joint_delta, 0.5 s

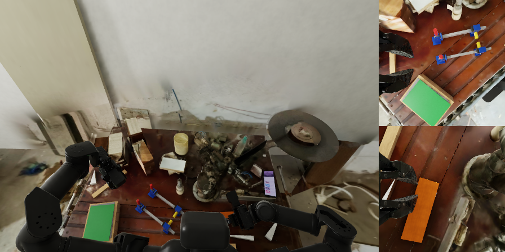R joints -87 -73 104 -144 -132 35 -63, 275 -177 78, 26 11 -96, 41 -91 1, 25. L joints -9 132 -16 -105 27 -39 -67, 335 413 289, -1 -5 -100, -74 67 -3, 27. Camera -92 34 1226, 68 4 -74, 7 -100 1

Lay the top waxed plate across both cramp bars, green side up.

R427397601500447447483501 L500500500500500500500501
